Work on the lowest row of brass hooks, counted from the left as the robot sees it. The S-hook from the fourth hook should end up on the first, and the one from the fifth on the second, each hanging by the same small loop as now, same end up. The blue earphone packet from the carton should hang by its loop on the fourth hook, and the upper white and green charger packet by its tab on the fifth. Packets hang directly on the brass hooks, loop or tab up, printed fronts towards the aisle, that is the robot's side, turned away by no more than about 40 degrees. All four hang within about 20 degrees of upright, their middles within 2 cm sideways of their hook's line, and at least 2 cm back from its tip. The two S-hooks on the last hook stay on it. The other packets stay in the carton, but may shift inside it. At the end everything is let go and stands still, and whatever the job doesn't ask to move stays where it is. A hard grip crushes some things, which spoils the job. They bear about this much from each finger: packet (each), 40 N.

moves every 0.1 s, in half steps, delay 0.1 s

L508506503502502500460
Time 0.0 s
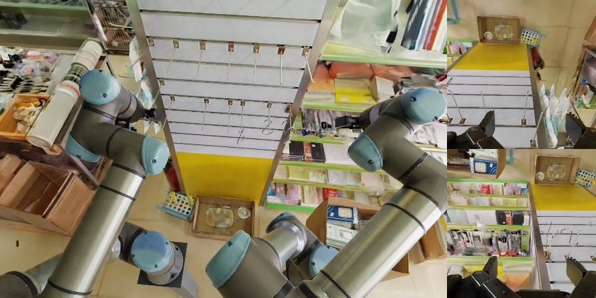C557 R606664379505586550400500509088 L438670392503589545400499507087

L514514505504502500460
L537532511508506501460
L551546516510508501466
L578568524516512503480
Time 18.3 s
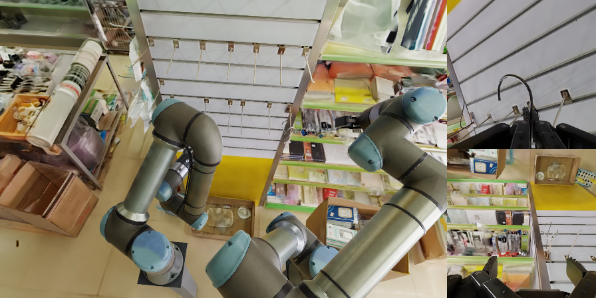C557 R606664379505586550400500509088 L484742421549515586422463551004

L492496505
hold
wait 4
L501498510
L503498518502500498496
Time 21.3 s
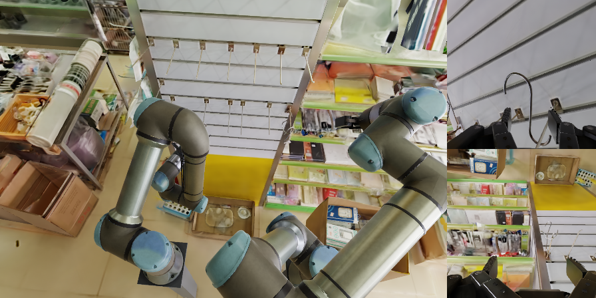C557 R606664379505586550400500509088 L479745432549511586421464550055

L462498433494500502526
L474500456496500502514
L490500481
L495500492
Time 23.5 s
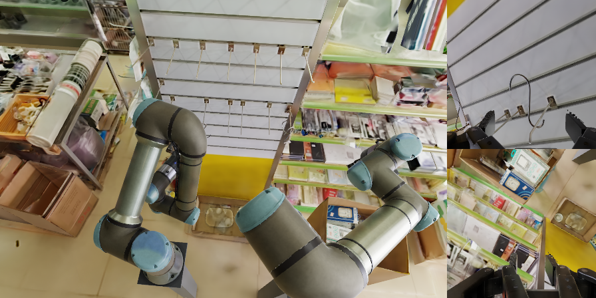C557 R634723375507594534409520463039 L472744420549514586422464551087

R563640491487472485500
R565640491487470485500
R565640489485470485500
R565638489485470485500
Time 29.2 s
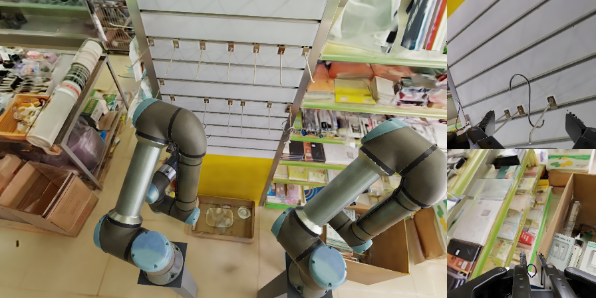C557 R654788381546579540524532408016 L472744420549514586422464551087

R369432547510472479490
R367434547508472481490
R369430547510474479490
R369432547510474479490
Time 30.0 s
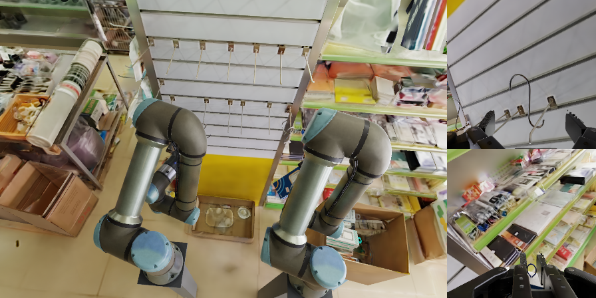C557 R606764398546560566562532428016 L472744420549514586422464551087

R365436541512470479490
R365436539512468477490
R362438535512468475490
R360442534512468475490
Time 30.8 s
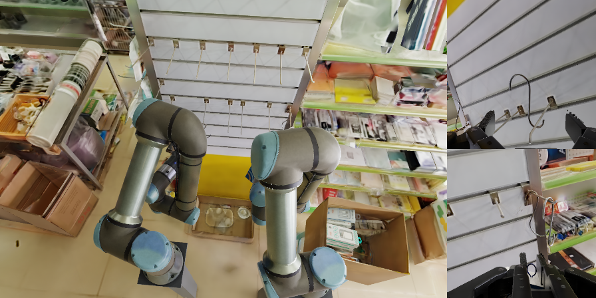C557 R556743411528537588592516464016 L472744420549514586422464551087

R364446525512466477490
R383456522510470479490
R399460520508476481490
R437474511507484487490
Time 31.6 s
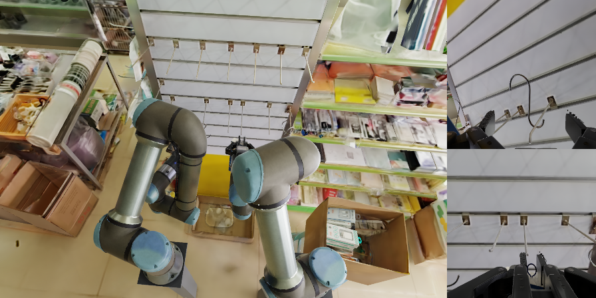C557 R525732417510525596599500490016 L472744420549514586422464551087

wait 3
R499496510502496500490
R498494522502494500490
R499496536502492500490
R499498540500492500490
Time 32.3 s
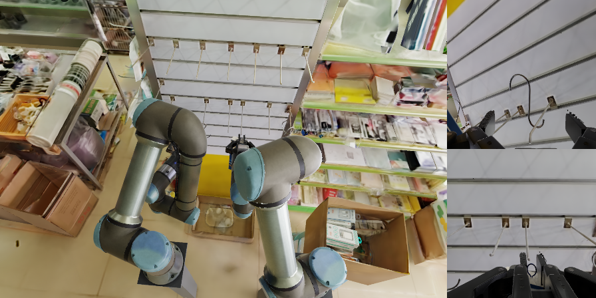C557 R525730419507524597600500492016 L472744420549514586422464551087

R501506536504494500490
R500512530508498499490
R502518526510500499490
R502518526510500499490
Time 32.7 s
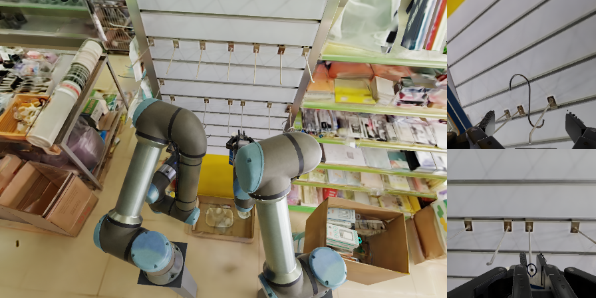C557 R525731425505521598600500495016 L472744420549514586422464551087

R502514526512500499490
R500510528514500499490
R503504532518500499490
R503502534518500499490
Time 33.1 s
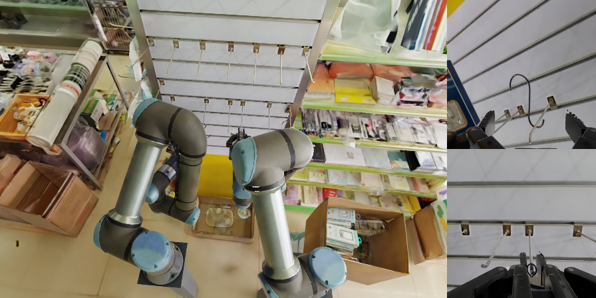C557 R525733430505513599600500495016 L472744420549514586422464551087

R502502530518500499490
R502502524514500499490
R503502512508500499490
R500502506
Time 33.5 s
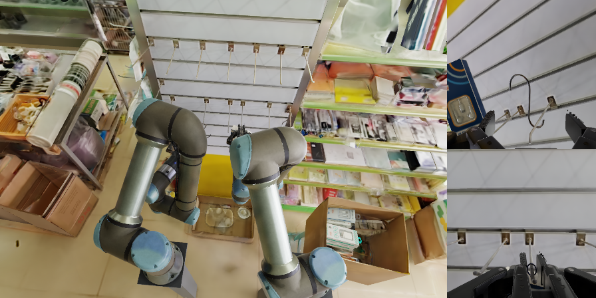C557 R526733435505502600600500495016 L472744420549514586422464551087

hold
hold
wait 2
R500502500500500500518
R500502500500500500518
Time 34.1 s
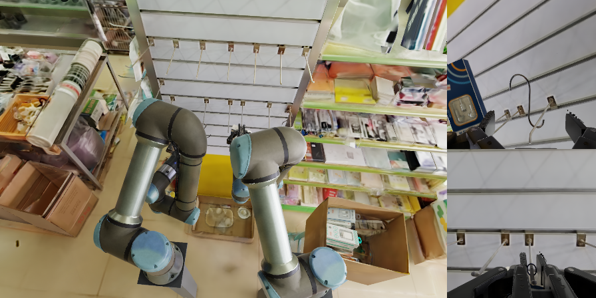C557 R526733435505502600600500495016 L472744420549514586422464551087

R499500488500500500518
R498498478500500500511
R496494448
R492488428
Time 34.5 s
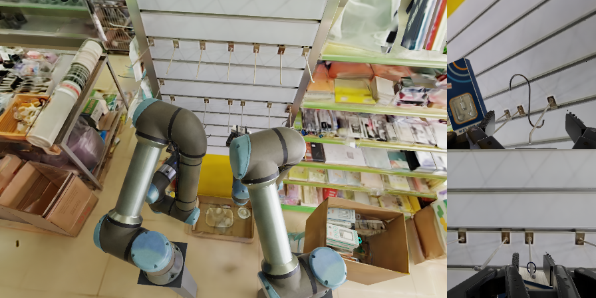C557 R526734433505502600600500495034 L472744420549514586422464551087

R491486412
R491486412
R495488434
R496490454
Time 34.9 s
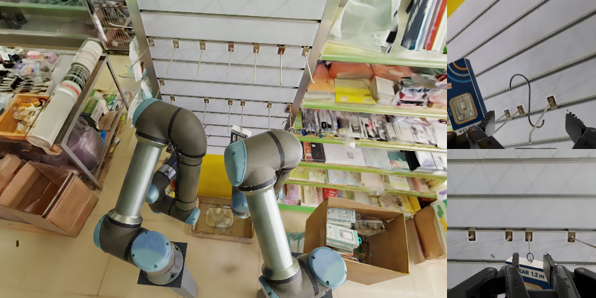C557 R524732418505502600600500495034 L472744420549514586422464551087

R499494482
R499496490
hold
hold
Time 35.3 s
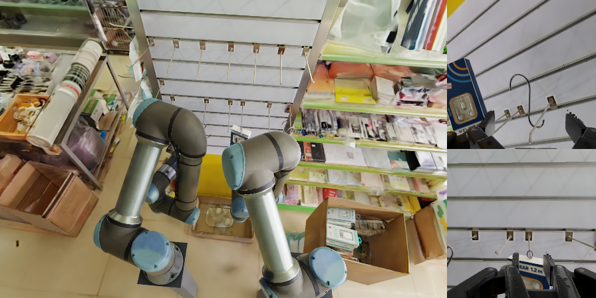C557 R524731414505502600600500495034 L472744420549514586422464551087

R510500499498502502522
R518502499494506504522
R546510496489514511521
R566516495485520515509
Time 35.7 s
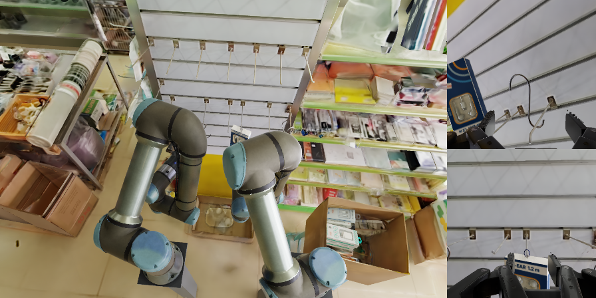C557 R526732414507504600600502493051 L472744420549514586422464551087

R596524490478528524500
R611528489472532528500
R625530488471538533500
R627532488470538531500
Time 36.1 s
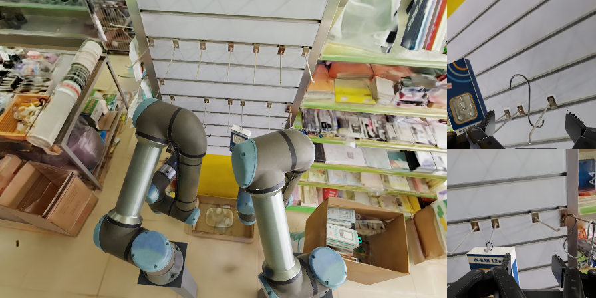C557 R543736412522521595596514475056 L472744420549514586422464551087

R629532485470540531500
R629534485469538533500
R627536484469538533500
R627540480471538533500
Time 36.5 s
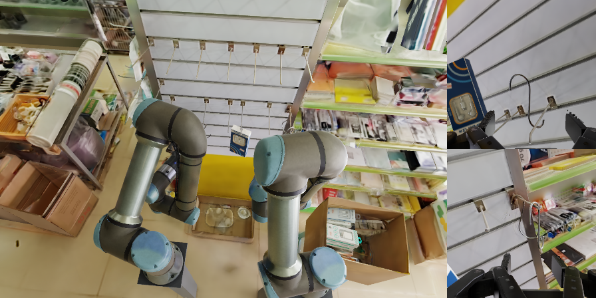C557 R567743410538545581582524448056 L472744420549514586422464551087

R624548474470538531500
R624556470472536528500
R621564464472534528500
R619568458474534528500
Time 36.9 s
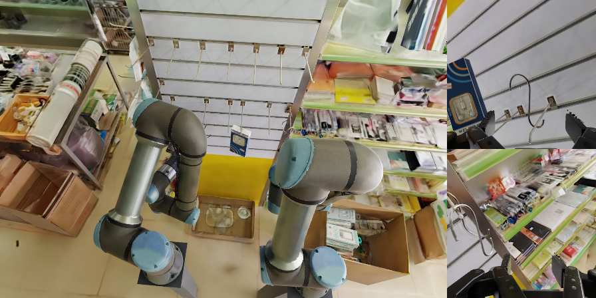C557 R589752405544566561562526426056 L472744420549514586422464551087

R614576452474532526500
R612582449476530524500
R608590445478528522500
R604594441478526522500
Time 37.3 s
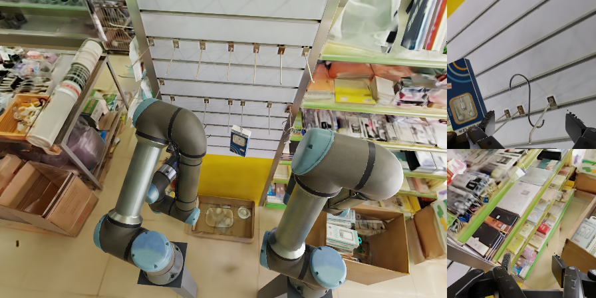C557 R610766397542581540542522412056 L472744420549514586422464551087

R599598440480524522500
R599598440480524522500
R599598438482524520500
R599598438480524520500
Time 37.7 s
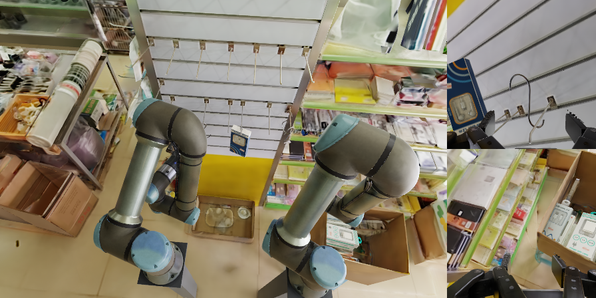C557 R629784386535591523525514404056 L472744420549514586422464551087

R599598438480524520500
R597598440480524522500
R597598438482524520500
R597598438482524520500
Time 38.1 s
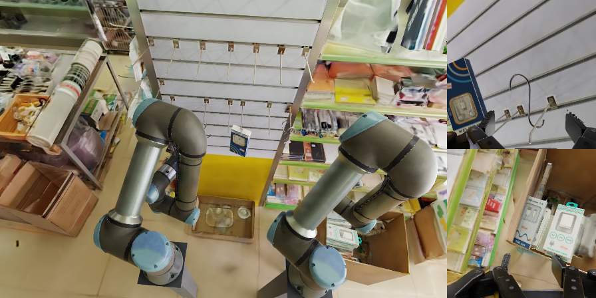C557 R647801375526596506509504400056 L472744420549514586422464551087

R597598438480524520500
R597596440480524520500
R597596438480524520500
R597598438482526520500
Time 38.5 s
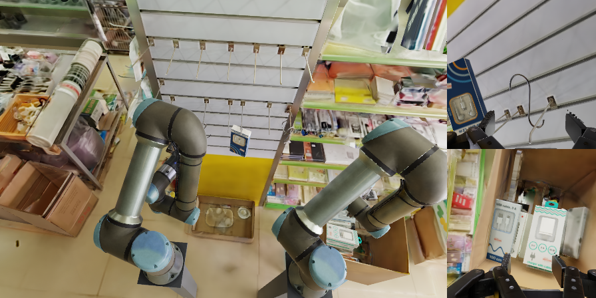C557 R665819364513599491494492401056 L472744420549514586422464551087

R595596438482524520500
R593594440482524520500
R580580449483520517500
R569568456485518515500
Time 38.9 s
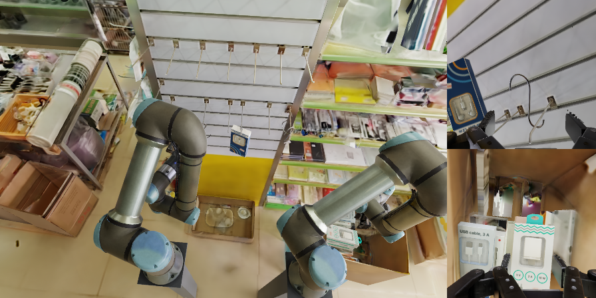C557 R682836353499598478481478404056 L472744420549514586422464551087

R544544470491512509500
R528530480495508506500
R509514491
R506508496
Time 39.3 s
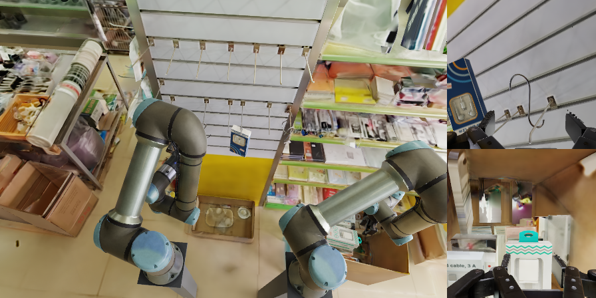C557 R690844348491596473475472407056 L472744420549514586422464551087

hold
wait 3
R502510496
R505518492
R517542483
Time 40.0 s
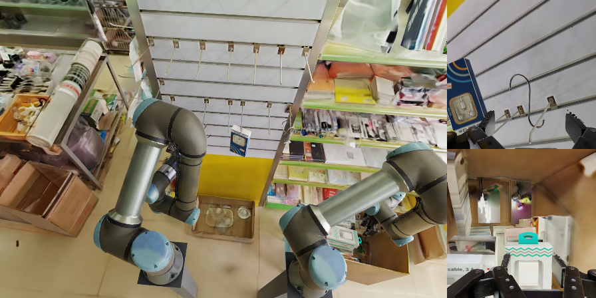C557 R690846347491596473475471407056 L472744420549514586422464551087

R524558474498498498500
R518570472
R508570475
R498564480
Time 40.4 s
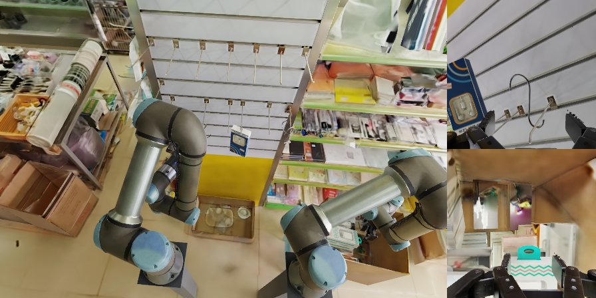C557 R694856343492596472476471407056 L472744420549514586422464551087

R495560482
R493546487
R495536490
R498518494500500500460
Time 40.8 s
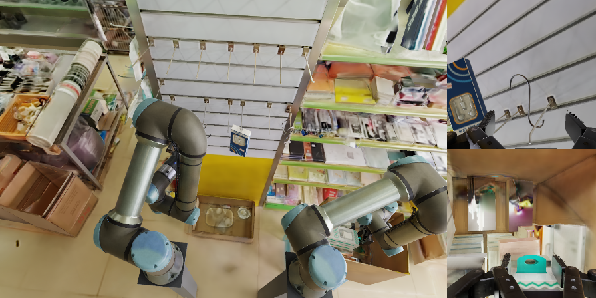C557 R693866340491596472476471407056 L472744420549514586422464551087

R500508496500500500460
R500500498500500500460
R500500500500500500460
R500500500500500500461
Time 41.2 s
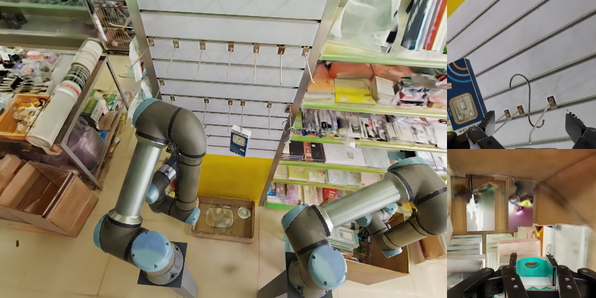C557 R692868340491596472476471407040 L472744420549514586422464551087

R500500500500500500461
R502488500
R504478498
R510446497
R514422497
